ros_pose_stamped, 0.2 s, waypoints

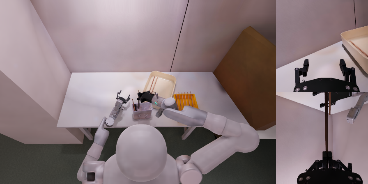R 446 -16 357, 62 62 -49, -70 71 2, 3. L 588 97 137, 90 -43 8, -39 -88 -26, 69. Camera -81 16 1206, 54 -2 -84, -4 -100 0
right_pose: {position: {x: 0.4463, y: -0.0161, z: 0.3568}, orientation: {x: -0.321, y: 0.801, z: 0.201, w: 0.465}}
right_gripper: {position: 0.0034}
left_pose: {position: {x: 0.5877, y: 0.0972, z: 0.1374}, orientation: {x: 0.638, y: -0.234, z: 0.731, w: 0.066}}
left_gripper: {position: 0.0694}

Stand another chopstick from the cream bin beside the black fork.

right_pose: {position: {x: 0.4496, y: -0.0153, z: 0.3194}, orientation: {x: -0.320, y: 0.810, z: 0.201, w: 0.448}}
right_gripper: {position: 0.0000}
